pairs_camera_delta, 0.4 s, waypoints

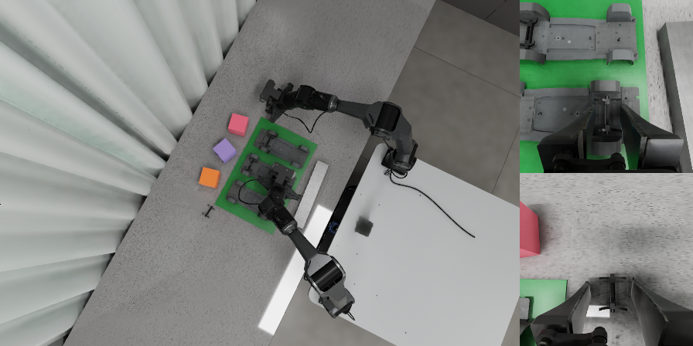R 42 -258 1368, -47 -9 88, 43 -89 14, 48. L 80 28 1311, 22 -32 92, 89 45 -6, 29. Camera 1327, 1 -15 -99

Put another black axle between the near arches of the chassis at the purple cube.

R: position x=+3 y=+0 z=+2 rotation rx=-0.2 ry=+0.5 rz=+0.6 grip=-27 | L: position x=-2 y=+1 z=+1 rotation rx=+0.0 ry=+0.0 rz=-0.1 grip=+11
